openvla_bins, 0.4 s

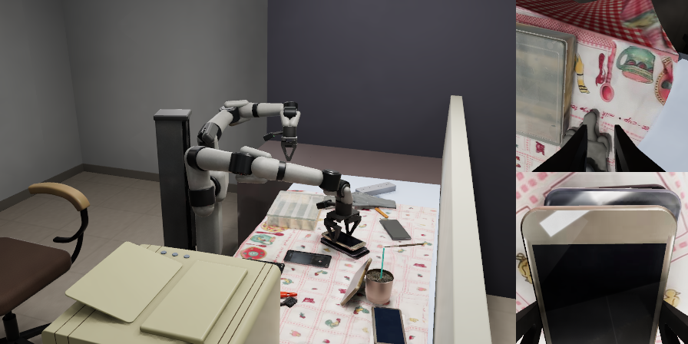R 288 222 1686, -1 94 34, 77 -21 60, 74. L 131 -58 2078, -2 99 13, 10 -13 99, 17. Base. Camera 829, 0 -94 -34

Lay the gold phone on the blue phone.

130 128 129 130 129 125 173 128 128 128 128 128 128 52 128 128 128
